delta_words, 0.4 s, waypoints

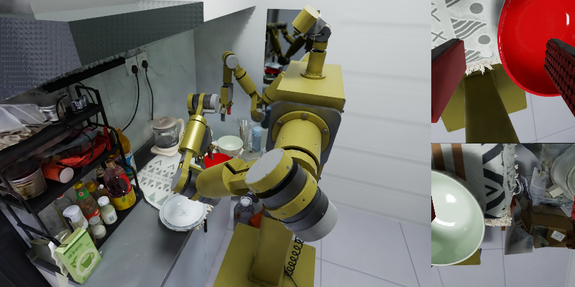R 61 659 1233, -1 100 -1, 40 1 92, 83. L -40 690 852, 13 97 21, 51 -24 82, 55. Camera 830, 0 56 83, 100 0 0

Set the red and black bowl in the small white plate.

R right 0 tipaway 0 L right 2 down 51 away 7 tipnear 1 close 29
